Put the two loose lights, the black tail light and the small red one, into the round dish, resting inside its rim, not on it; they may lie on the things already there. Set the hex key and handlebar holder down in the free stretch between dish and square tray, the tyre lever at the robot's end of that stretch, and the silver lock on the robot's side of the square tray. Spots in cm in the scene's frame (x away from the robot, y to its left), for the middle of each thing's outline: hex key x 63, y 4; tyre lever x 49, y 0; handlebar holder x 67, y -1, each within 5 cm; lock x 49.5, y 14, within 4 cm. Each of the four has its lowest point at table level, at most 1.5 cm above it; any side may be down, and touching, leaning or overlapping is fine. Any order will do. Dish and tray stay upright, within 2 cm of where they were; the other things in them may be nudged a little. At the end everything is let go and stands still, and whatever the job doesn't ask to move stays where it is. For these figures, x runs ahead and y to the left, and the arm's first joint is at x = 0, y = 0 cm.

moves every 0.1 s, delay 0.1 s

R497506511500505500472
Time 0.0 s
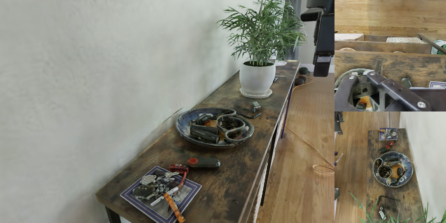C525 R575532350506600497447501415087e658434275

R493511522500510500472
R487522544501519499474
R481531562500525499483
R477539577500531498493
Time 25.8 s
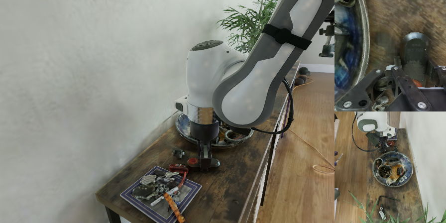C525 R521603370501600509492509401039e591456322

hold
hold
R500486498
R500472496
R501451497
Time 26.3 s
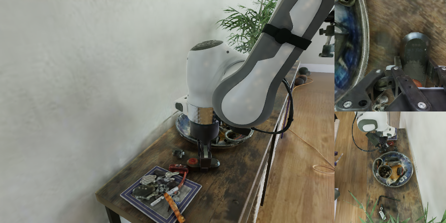C525 R521603369501600509492509401039e591456321

R504431499
R516428520499506500490
R528432540498511502490
R539448563498515504490
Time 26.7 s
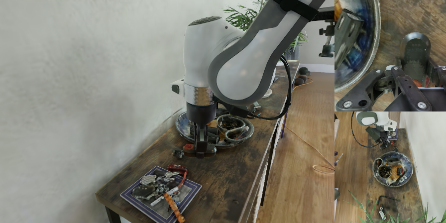C525 R519589373499600509490509401039e597451319

R544463577497517505490
R544478583497519505490
R541486585497519505490
R535493581498518505490
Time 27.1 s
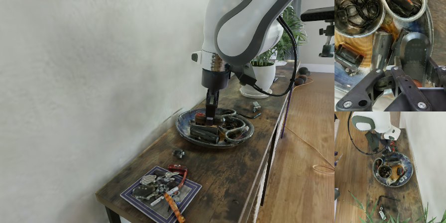C525 R531578397493599509472506404039e605448323

R529499578498517505490
R522505568498516505490
R518509561497515505490
R512513549497512503490
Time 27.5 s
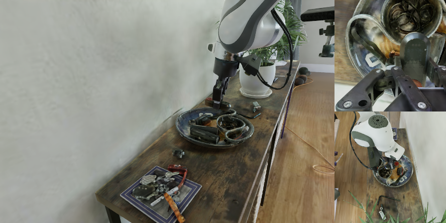C525 R542578421488599510454503411039e607452332

R508515541498508502490
R502522529498505501490
R497527520
R494528513
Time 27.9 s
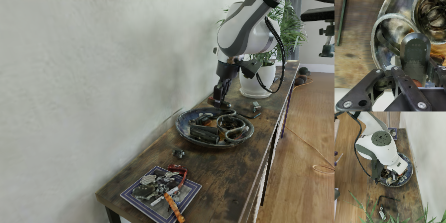C525 R545584433486598510446501416039e607459340

R493527509
R493522508
R494520505
R494514504
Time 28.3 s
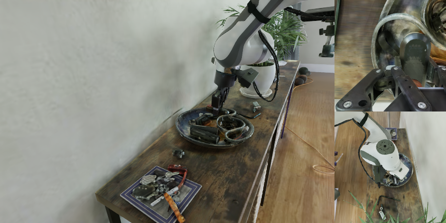C525 R545593435486599509446500416039e604465344

R494509504
R494502504
R495500503
R497499502
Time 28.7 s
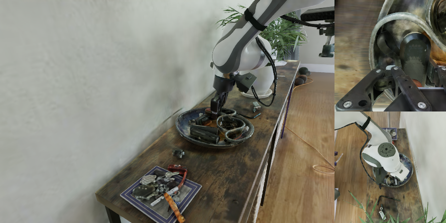C525 R544597436486599509446500416039e603468346

R497499502
R498499501501500500514
R498499501501500500511
R498499501501500500511
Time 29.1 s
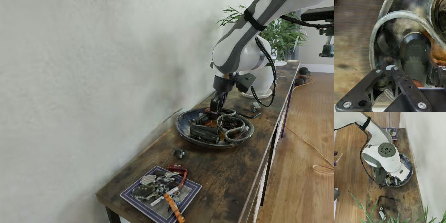C525 R544597436486599509446500416042e603469346

R499500501500500499505
hold
hold
hold
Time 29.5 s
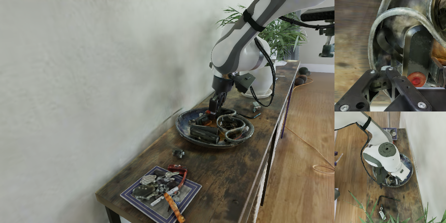C525 R543597436486599509446500416050e603469346

hold
hold
hold
R501499498
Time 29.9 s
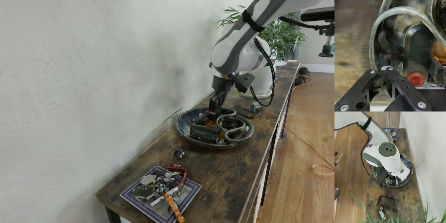C525 R543597437486599510446501416050e603469346

R501499498
hold
hold
hold
hold
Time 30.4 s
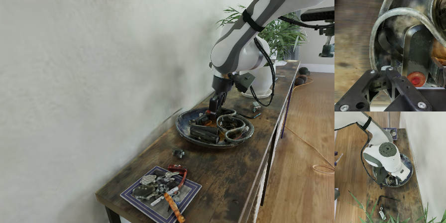C525 R543597436486599509446500416050e603469346

R502486498
R503472497
R505455490500499500465
R506442483500498500465
R510450469502483497468
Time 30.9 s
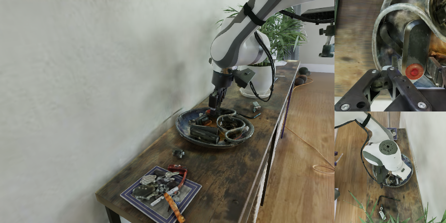C525 R543591437486599509446500416043e604466344

R514464456503468495477
R518481442504457492487
R521491435504452491495
R523496432505450491500
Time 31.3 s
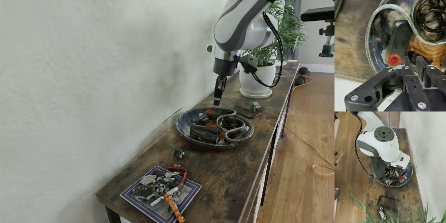C525 R543580428487599507472503404016e607457337

R523495432507449493500
R523495435509448495500
R522495436511448496500
R521496444512449497500
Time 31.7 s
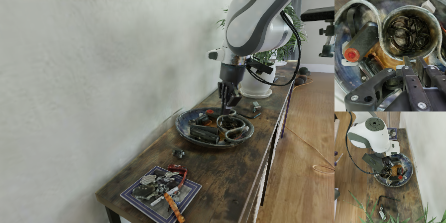C525 R547581410491600505523507403015e611449330

R519497451512450497500
R516501461509464499500
R514505468507477500500
R510508480506488500500
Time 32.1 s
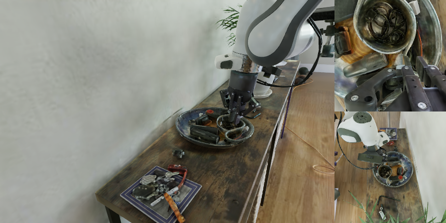C525 R550583396491599507561511421015e615444325

R506510489505492501500
R503505495505495501500
R501502498504496501500
R500500500504496501500
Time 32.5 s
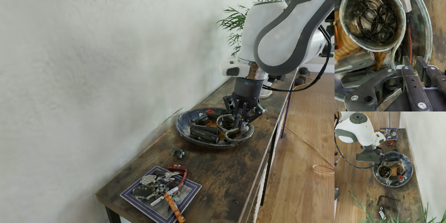C525 R552586392492599508565512425015e615444324

R500500500504497502500
R500500500504497502500
R500508500504497502500
R501516500503497501500
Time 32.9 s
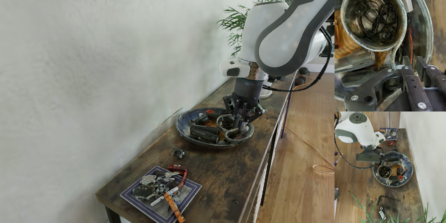C525 R552586393491599510566513426015e615444324

R501521500502498501500
R500522501
R499520502
R499517503
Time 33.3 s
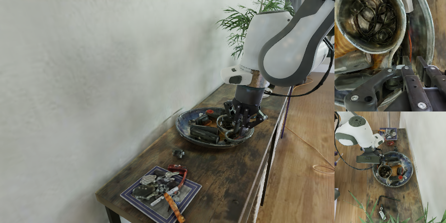C525 R553591392490599511568514428015e614445326

R497512503
R496509504
R496509503
R495510503
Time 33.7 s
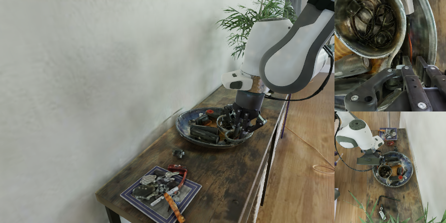C525 R553594392489599511568515428015e613447329

R495510503
R495509503
R495507503
R496506503
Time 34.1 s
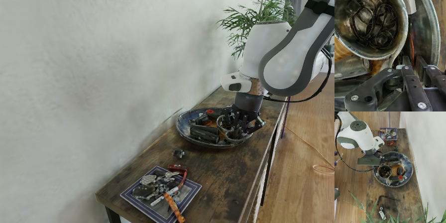C525 R552596393489599511568515428015e612448330

R497505502
R497505502
R497505502
R497505502
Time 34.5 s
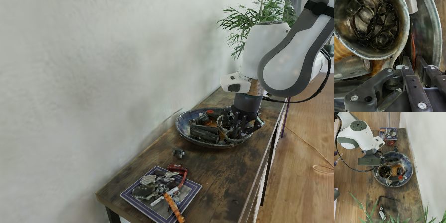C525 R552596393489599511568516428015e612448330

R498504501500501500485
R499503501500500500485
R500502500500500500488
R500501500500500500492
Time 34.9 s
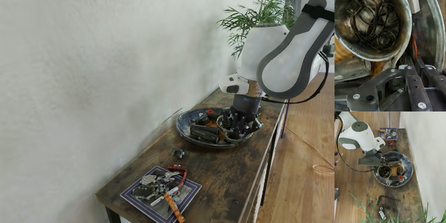C525 R551597393490599512567516428009e611449331

R500501500500500500492
R500501500500500500492
R501497499500503500492
R501494497500506500492
R502490496500510500492
R502486495500513500492
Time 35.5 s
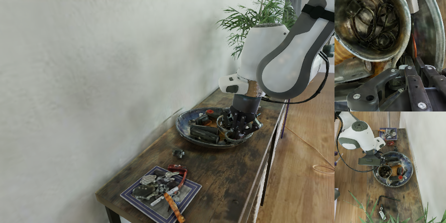C525 R551597393490599512565516426008e611449330

R503481494500512500492
R504476494500509500493
R506463493500506499493
R508450493500503499494
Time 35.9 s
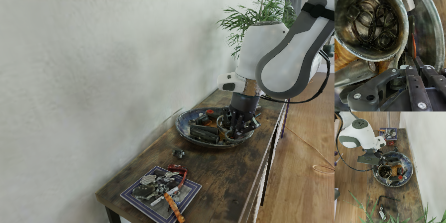C525 R550595394490599514557517419006e610448328

R504444479
R500443464
R488460438498501500495
R480477417498501500495
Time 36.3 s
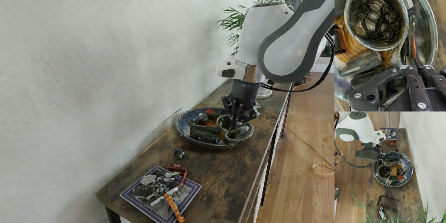C525 R549584391491598515556518419005e613443321

R479496410498501500495
R481508413
R486513431
R489516447
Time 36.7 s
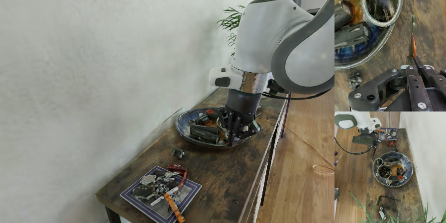C525 R540585366492599513556515419005e612440313

R492519464
R493523475
R496524487
R497525495
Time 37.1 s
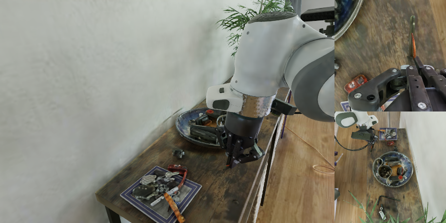C525 R536591354492599513556516418005e608441312

R497521502
R496518505
R495512506
R494508506
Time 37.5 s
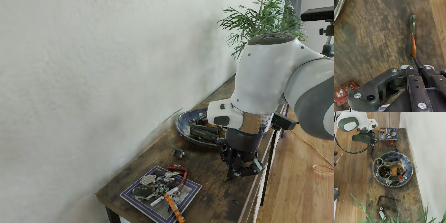C525 R537599352492599513555515418005e602445315

R495502504
R496500504
R497500503
R497500503
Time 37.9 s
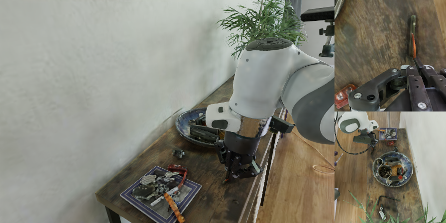C525 R536601353492599513555516418005e600446316

R497500503500500501523
R497500502500500500523
R498499502500500500521
R498498502500500500512
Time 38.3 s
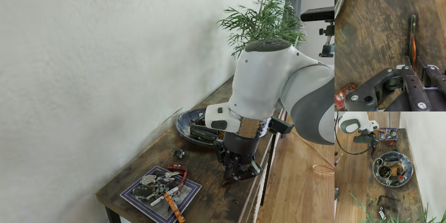C525 R536601353492599513555516418019e600447316

R499497501
R500496500
R501497500
R502497499
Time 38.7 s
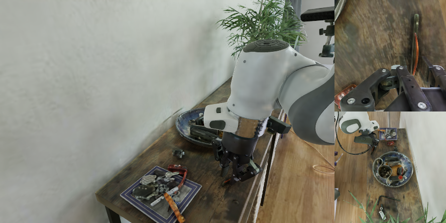C525 R535601354492599514555516418027e600447316

R502497499
R502497499
R502497499
R502497499
R502497499
R502498499
R502499499
R503499498
